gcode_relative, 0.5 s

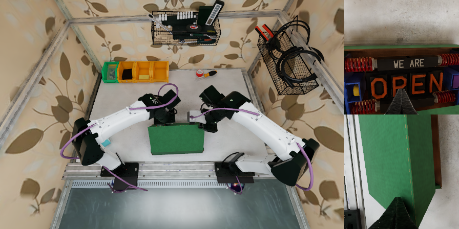R 169 -119 200, 2 34 -94, 100 -6 0, 0. L 220 40 166, 21 -17 -96, 3 -98 18, 0. Camera -114 -4 840, 49 3 -87, 0 -100 -4

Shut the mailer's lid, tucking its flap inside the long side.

T1 G91 G1 X5.6 Y1.1 Z-4.8 A0.0 B0.2 C0.1 S0.0
T2 G91 G1 X5.8 Y-0.8 Z-4.5 A-0.5 B2.7 C-0.4 S0.0
